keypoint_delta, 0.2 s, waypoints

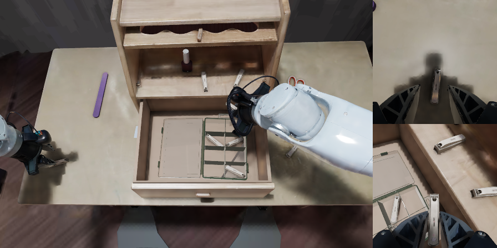R 109 698 340, -32 85 43, 52 -22 82, 13. L -456 804 243, 17 98 6, 33 0 -94, 39. Camera 867, -4 92 39, 100 5 0

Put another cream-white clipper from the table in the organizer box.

R466537496503488525492494501 L500500500502500496498500505
